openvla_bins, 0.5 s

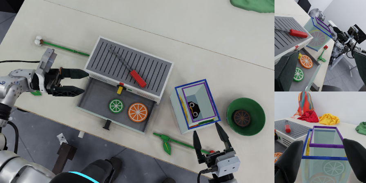R 179 99 669, -30 -94 17, 95 -30 4, 56. L -145 -24 686, 100 3 3, 1 57 -82, 75. Camera 827, 0 -26 -96

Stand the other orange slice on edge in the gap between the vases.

88 120 127 84 164 88 224 128 128 128 128 128 128 236
